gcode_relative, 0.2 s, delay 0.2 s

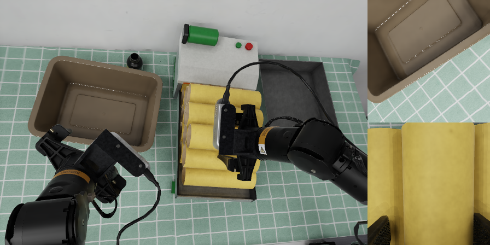R 290 15 209, 30 26 -92, 95 -10 28, 63. L 266 289 234, 53 -1 -85, -61 -70 -37, 100. Camera 156 206 733, 31 -19 -93, -7 -98 17

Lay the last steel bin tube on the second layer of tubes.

T1 G91 G1 X-10.0 Y-13.4 Z34.2 A2.8 B-2.8 C-2.3 S99.8
T2 G91 G1 X0.0 Y0.0 Z0.0 A0.0 B0.0 C0.0 S99.8
